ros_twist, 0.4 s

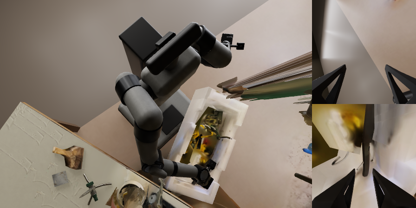R 490 -157 -165, 1 -9 -100, 98 20 -1, 41. L 39 589 -241, -7 63 -77, 61 -58 -54, 89. Base. Camera 197 -209 1134, -13 12 -98, 68 73 0

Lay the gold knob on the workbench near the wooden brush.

right_twist: {linear: {x: 0.018, y: 0.005, z: -0.004}, angular: {x: 0.00, y: 0.08, z: 0.18}}
right_gripper: {position: 0.040}
left_twist: {linear: {x: 0.000, y: 0.000, z: 0.000}, angular: {x: 0.00, y: 0.00, z: 0.00}}
left_gripper: {position: 0.089}
cmd_vel: {linear: {x: 0.000, y: 0.000}, angular: {z: 0.000}}
